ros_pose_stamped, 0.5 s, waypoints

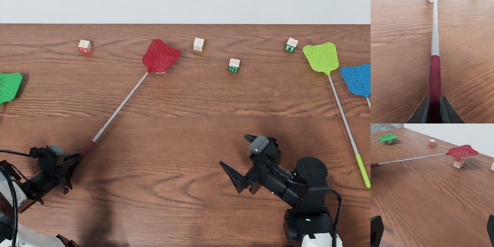R 250 -122 171, 66 71 -24, 73 -68 1, 90. L 274 298 47, 73 -57 -38, -56 -81 15, 11. Camera 3 -16 893, 41 2 -91, 1 -100 -2
right_pose: {position: {x: 0.2503, y: -0.1222, z: 0.1711}, orientation: {x: -0.722, y: -0.317, z: -0.565, w: 0.244}}
right_gripper: {position: 0.0904}
left_pose: {position: {x: 0.2738, y: 0.2979, z: 0.0467}, orientation: {x: 0.804, y: -0.207, z: 0.510, w: 0.225}}
left_gripper: {position: 0.0113}

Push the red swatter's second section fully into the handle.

right_pose: {position: {x: 0.2674, y: -0.1492, z: 0.1531}, orientation: {x: -0.767, y: -0.249, z: -0.562, w: 0.186}}
right_gripper: {position: 0.0907}
left_pose: {position: {x: 0.2744, y: 0.3010, z: 0.0345}, orientation: {x: 0.793, y: -0.209, z: 0.525, w: 0.228}}
left_gripper: {position: 0.0000}
